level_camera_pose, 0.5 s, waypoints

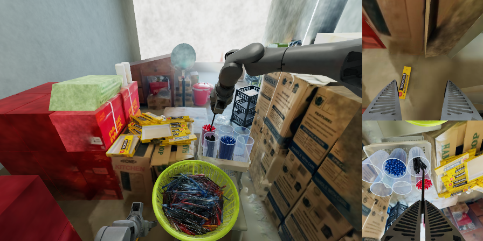R 186 365 716, 3 81 58, -96 -14 26, 6. L -204 853 390, 0 86 50, 100 0 0, 119. Base. Camera 670, -1 51 86, 100 1 0
R547591429503581558404486526006 L449713348500586550600500500119 B500500500

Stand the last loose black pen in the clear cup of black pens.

R546610432505581559403489523003
